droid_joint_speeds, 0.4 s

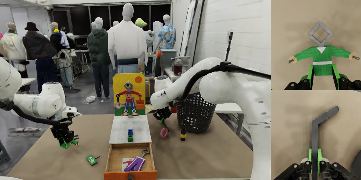R joints 19 32 1 -95 -13 137 21, 691 -180 19, 23 -5 -97, 14 -99 8, 13. L joints -4 -14 0 -149 -1 134 23, 412 375 55, 1 0 -100, -42 -91 0, 38. Camera -309 -14 611, 94 1 -34, 1 -100 -2

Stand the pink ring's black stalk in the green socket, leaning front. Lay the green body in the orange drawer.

[0.00, 0.00, 0.00, 0.00, 0.00, 0.00, 0.00, 1.00, -0.37, -0.11, -0.21, 0.11, -0.07, -0.23, 0.44, 1.00]
